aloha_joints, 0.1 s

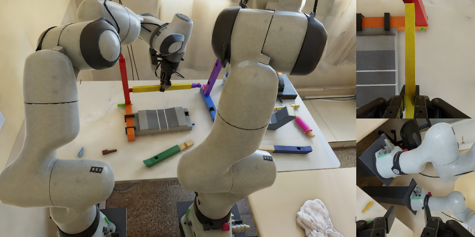R joints -3 8 -27 -107 11 53 104, 290 -317 368, -70 52 -48, -31 38 87, 49. L joints -3 38 -35 -93 34 115 -143, 581 -91 135, 1 22 -98, 100 5 2, 15. Camera -317 -1 922, 66 -13 -74, -12 -99 7
[-0.052, 0.658, -0.604, -1.623, 0.593, 2.004, -2.496, 0.17, -0.057, 0.132, -0.471, -1.870, 0.185, 0.927, 1.813, 0.56]

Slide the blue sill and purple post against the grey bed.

[-0.034, 0.647, -0.602, -1.637, 0.579, 2.009, -2.475, 0.00, -0.057, 0.132, -0.471, -1.870, 0.185, 0.927, 1.813, 0.56]
